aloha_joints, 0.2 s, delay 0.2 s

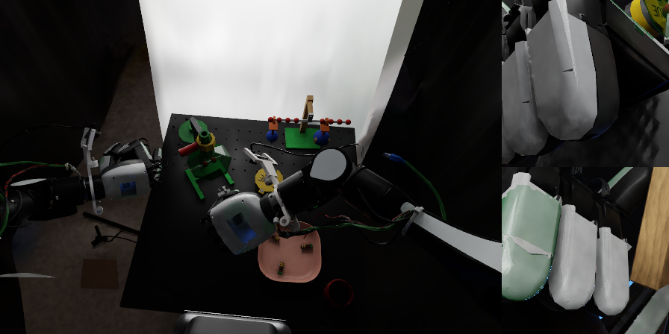R joints -10 -77 73 -117 64 -14, 386 18 103, 3 0 -100, 51 -86 1, 16, tips 39 93 69, 39 51 73, 24 75 5, 40 72 -8, 55 71 -20. L joints 59 -63 96 45 -67 102, 548 265 80, 81 7 -58, 1 -99 -10, 65, tips 15 -117 83, 16 -26 86, 14 -73 18, 31 -74 7, 48 -74 -3. Camera 138 -16 740, 51 3 -86, 7 -100 1
[1.031, -1.097, 1.670, 0.784, -1.176, 1.785, 0.69, 0.015, -0.117, 0.083, 0.016, -0.026, 0.086, 0.014, -0.073, 0.018, 0.031, -0.074, 0.007, 0.048, -0.074, -0.003, -0.178, -1.349, 1.271, -2.043, 1.113, -0.240, 0.17, 0.039, 0.093, 0.069, 0.039, 0.051, 0.073, 0.024, 0.075, 0.005, 0.040, 0.072, -0.008, 0.055, 0.071, -0.020]

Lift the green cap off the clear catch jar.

[1.024, -1.108, 1.693, 0.774, -1.163, 1.772, 0.65, 0.015, -0.117, 0.083, 0.016, -0.026, 0.086, 0.014, -0.073, 0.018, 0.031, -0.074, 0.007, 0.048, -0.074, -0.003, -0.179, -1.349, 1.271, -2.043, 1.113, -0.240, 0.00, 0.039, 0.093, 0.069, 0.039, 0.051, 0.073, 0.024, 0.075, 0.005, 0.040, 0.072, -0.008, 0.055, 0.071, -0.020]
